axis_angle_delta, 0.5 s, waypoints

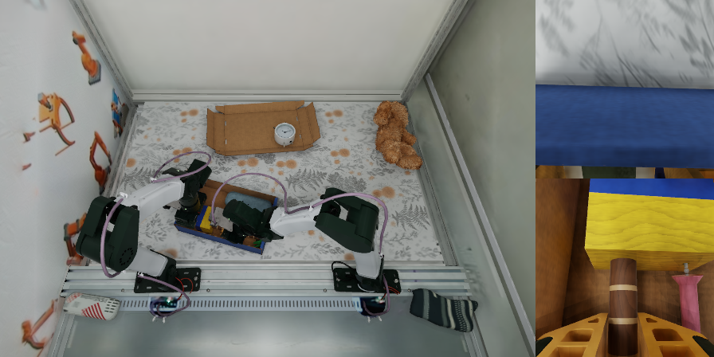R 161 137 25, 21 63 -75, 97 -24 7, 17. L 208 248 29, 3 12 -99, 97 -25 0, 58. Camera -179 -1 946, 50 0 -87, 0 -100 0

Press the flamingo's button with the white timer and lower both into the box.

right position: 0.3 0.2 -0.2; rotation: 0.73 -0.07 -0.68 0.8; gripper: 3.2
left position: -0.2 -0.3 0.0; rotation: -0.89 0.46 -0.04 1.7; gripper: 5.7
